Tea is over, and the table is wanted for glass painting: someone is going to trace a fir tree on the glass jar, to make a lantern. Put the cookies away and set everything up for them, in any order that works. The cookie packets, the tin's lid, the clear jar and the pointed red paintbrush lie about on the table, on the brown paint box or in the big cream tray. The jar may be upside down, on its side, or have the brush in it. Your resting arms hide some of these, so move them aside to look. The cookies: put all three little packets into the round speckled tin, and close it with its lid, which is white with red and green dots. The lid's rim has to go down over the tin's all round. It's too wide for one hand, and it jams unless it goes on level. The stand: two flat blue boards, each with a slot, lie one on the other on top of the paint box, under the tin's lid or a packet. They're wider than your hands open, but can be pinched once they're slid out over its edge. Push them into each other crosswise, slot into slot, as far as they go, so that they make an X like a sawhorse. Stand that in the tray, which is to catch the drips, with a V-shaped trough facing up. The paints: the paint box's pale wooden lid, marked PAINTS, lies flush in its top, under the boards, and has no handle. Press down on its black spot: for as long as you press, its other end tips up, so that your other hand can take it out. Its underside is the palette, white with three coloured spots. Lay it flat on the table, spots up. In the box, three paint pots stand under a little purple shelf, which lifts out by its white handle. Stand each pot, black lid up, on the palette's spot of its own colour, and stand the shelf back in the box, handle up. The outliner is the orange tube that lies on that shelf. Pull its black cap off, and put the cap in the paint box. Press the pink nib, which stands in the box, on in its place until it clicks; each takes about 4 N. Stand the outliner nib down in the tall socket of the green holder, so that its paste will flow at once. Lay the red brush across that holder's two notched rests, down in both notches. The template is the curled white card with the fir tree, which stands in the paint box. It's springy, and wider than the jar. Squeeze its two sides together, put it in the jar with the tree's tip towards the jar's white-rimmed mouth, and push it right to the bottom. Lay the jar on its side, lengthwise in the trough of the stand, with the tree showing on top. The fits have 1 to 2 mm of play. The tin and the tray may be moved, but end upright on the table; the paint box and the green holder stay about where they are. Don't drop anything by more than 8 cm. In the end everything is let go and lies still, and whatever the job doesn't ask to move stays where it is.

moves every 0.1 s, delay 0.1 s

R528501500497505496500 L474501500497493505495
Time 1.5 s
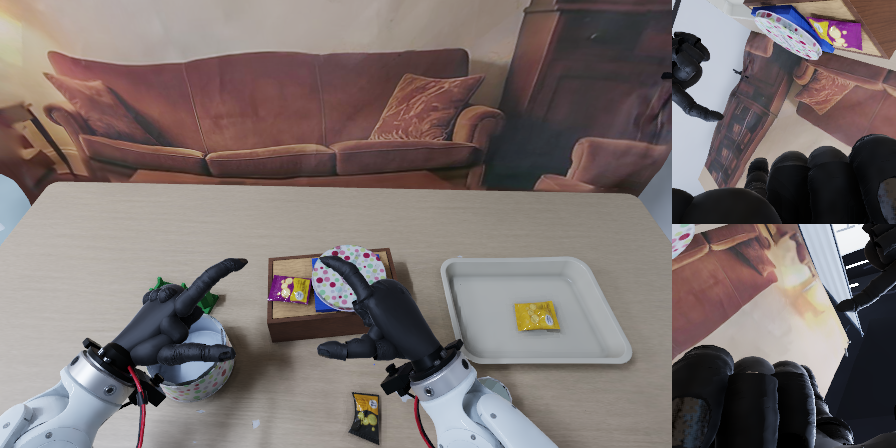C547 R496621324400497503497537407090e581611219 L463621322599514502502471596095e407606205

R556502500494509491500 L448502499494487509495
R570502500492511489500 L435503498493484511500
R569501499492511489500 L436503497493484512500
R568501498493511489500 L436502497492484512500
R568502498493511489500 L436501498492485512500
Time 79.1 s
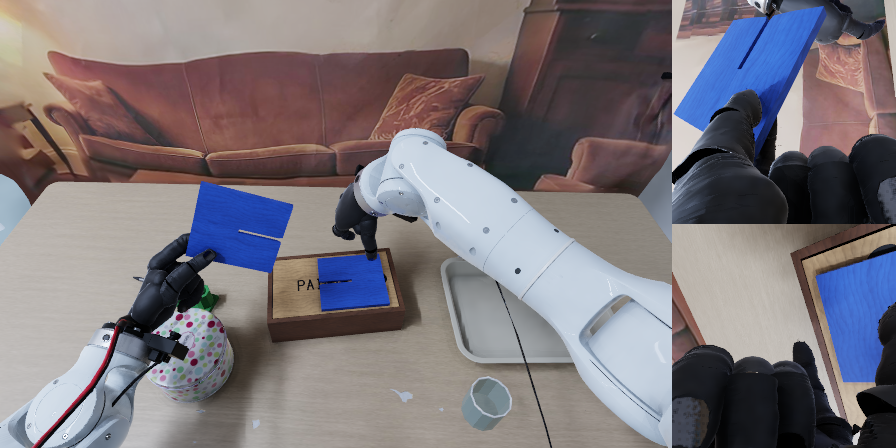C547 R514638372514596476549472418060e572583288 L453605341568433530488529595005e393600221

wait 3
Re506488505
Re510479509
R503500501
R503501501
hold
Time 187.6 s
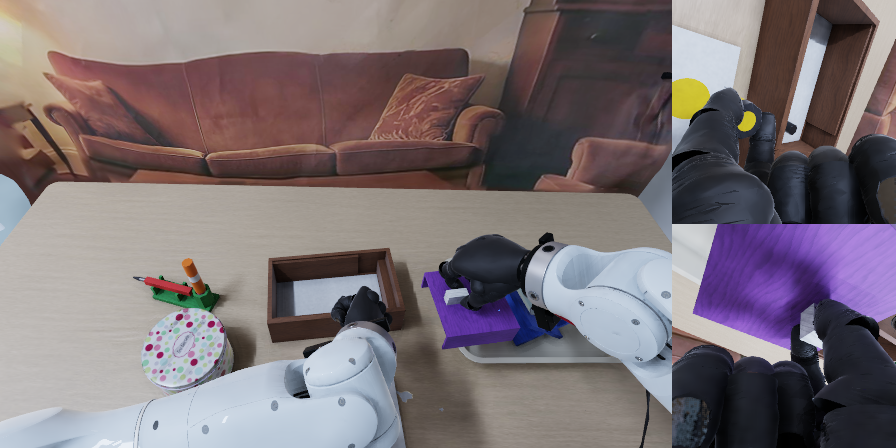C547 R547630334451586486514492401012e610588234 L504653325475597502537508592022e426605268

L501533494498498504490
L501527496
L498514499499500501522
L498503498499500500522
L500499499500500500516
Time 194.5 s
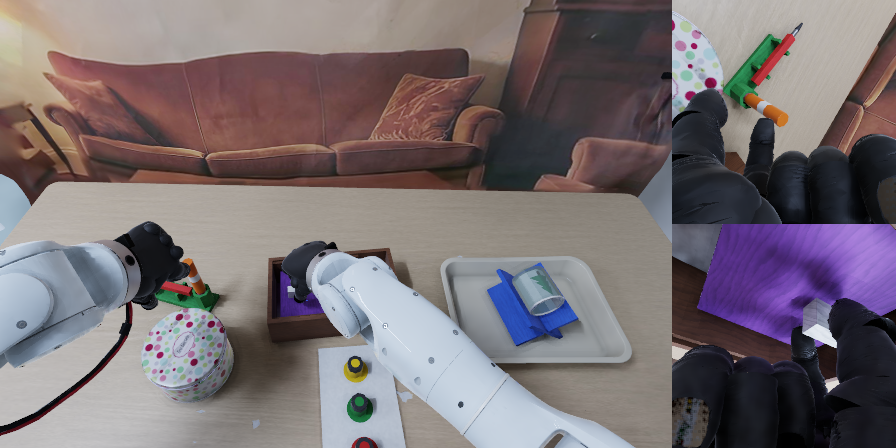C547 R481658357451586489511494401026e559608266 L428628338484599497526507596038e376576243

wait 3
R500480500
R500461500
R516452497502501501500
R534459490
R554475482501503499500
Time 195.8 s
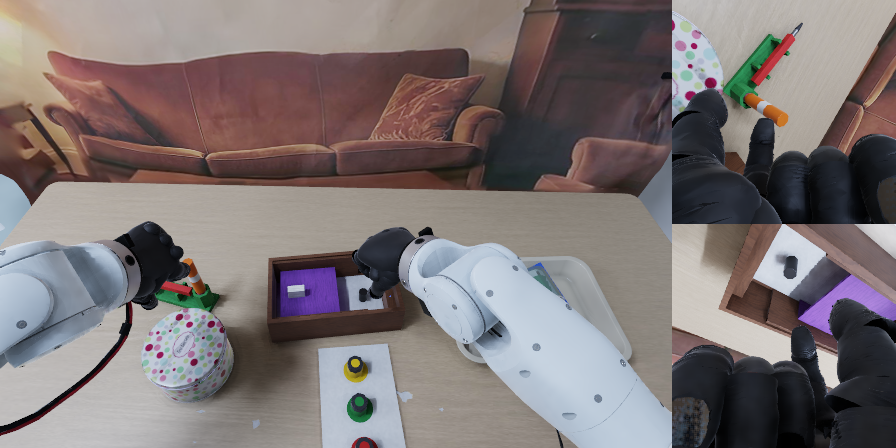C547 R517636344452587492507495400026e589604250 L428628338484599497526507596038e376576243

R569486476501503499500
R570486476502503498500
R570486476501503498500
R570487475501503498500
R571487476501503497500
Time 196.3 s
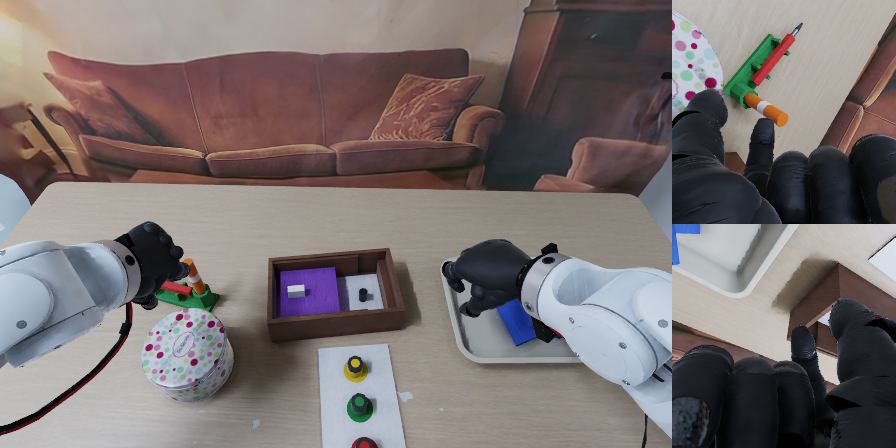C547 R551629332453588496503497400026e610588229 L428628338484599497526507596038e376576243

R571488475500503497500
R545493485
R519498496
hold
hold
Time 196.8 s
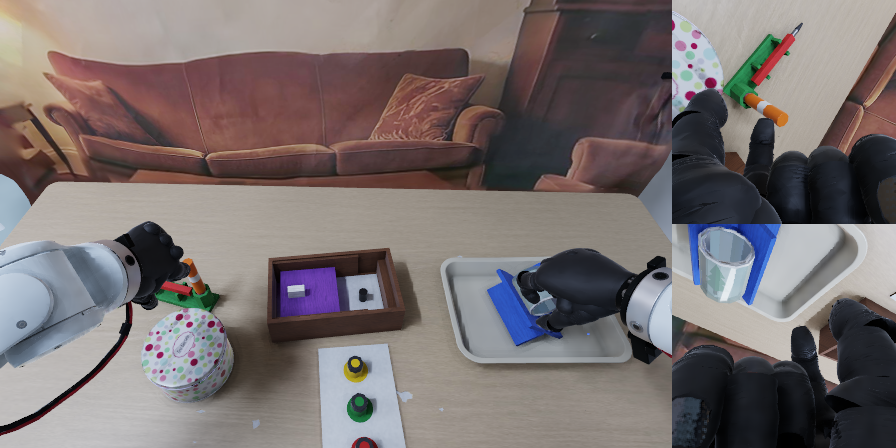C547 R572625325455589498500497400026e616577213 L428628338484599497526507596038e376576243

hold
hold
hold
hold
hold
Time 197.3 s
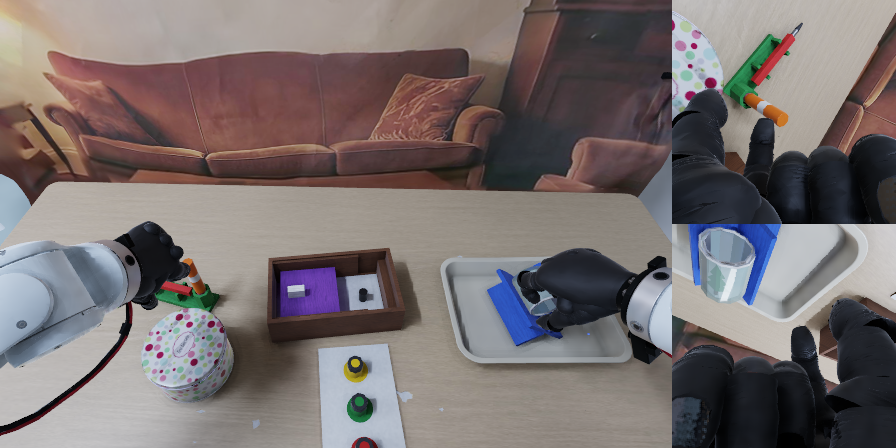C547 R572625325455589498500497400026e616577213 L428628338484599497526507596038e376576243

hold
hold
hold
hold
hold
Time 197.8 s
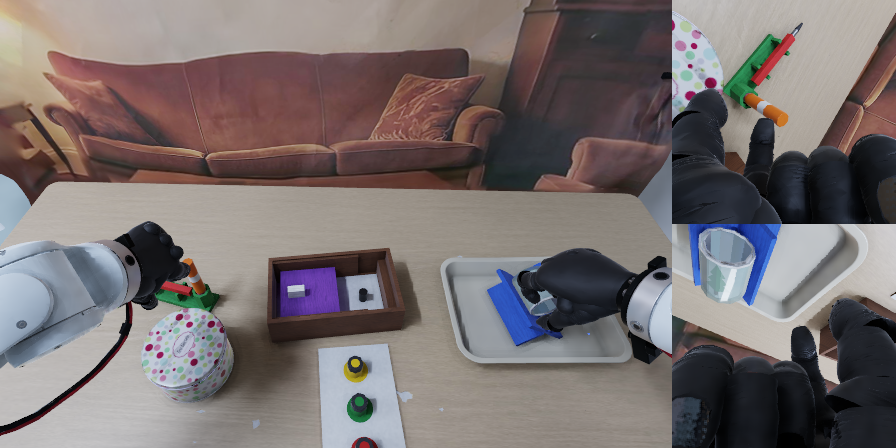C547 R572625325455589498500497400026e616577213 L428628338484599497526507596038e376576243

hold
hold
hold
hold
hold
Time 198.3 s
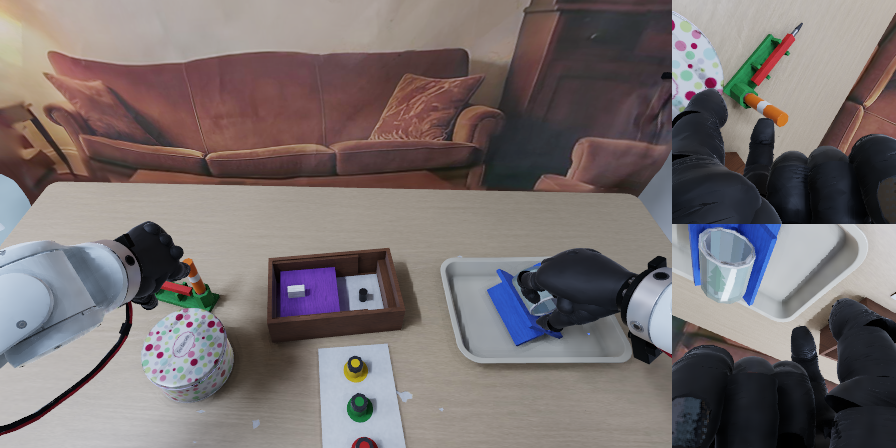C547 R572625325455589498500497400026e616577213 L428628338484599497526507596038e376576243

done
